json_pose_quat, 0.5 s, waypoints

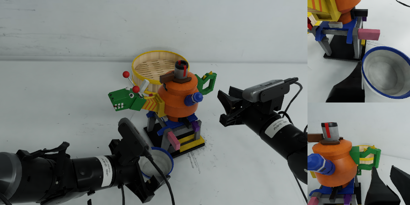R 419 -163 178, 90 43 -10, 43 -90 0, 29. L 285 13 84, 47 -68 -56, -84 -55 -5, 81. Camera 14 19 515, 74 -1 -67, 0 -100 1
{"right": {"position": [0.419, -0.163, 0.178], "rotation": [0.148, -0.724, -0.164, -0.654], "gripper": 0.029}, "left": {"position": [0.285, 0.013, 0.084], "rotation": [0.205, 0.772, -0.430, 0.421], "gripper": 0.081}}

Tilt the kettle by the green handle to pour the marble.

{"right": {"rotation": [0.147, -0.724, -0.163, -0.654], "gripper": 0.030}, "left": {"position": [0.327, 0.083, 0.058], "rotation": [0.205, 0.770, -0.435, 0.420], "gripper": 0.069}}
